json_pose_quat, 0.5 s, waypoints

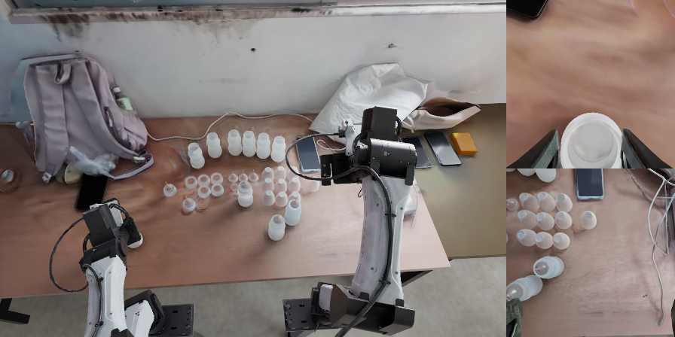R 267 -276 325, 48 -2 -88, 0 -100 2, 98. L 238 331 108, 59 25 -77, 39 -92 -1, 41. Camera -116 -43 933, 55 -2 -83, -5 -100 -1
{"right": {"position": [0.267, -0.276, 0.325], "rotation": [0.011, 0.969, 0.002, 0.247], "gripper": 0.098}, "left": {"position": [0.238, 0.331, 0.108], "rotation": [0.070, -0.923, -0.185, -0.331], "gripper": 0.041}}

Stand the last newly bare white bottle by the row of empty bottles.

{"right": {"rotation": [0.010, 0.969, 0.002, 0.248]}, "left": {"rotation": [0.070, -0.923, -0.186, -0.329], "gripper": 0.025}}
